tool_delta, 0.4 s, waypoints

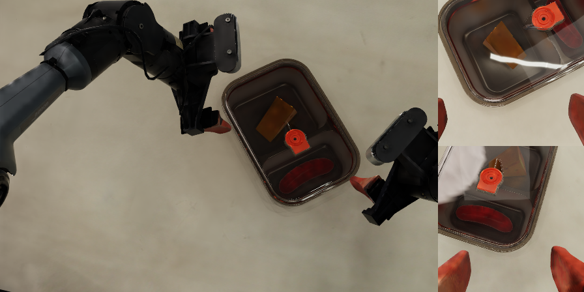R 218 750 215, -40 83 38, 69 0 72, 67. L 1 758 326, 52 86 -3, 2 -5 -100, 98. Camera 887, 0 95 31, 100 0 0

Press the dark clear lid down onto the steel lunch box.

R498491499503500499501 L505496494503503501501
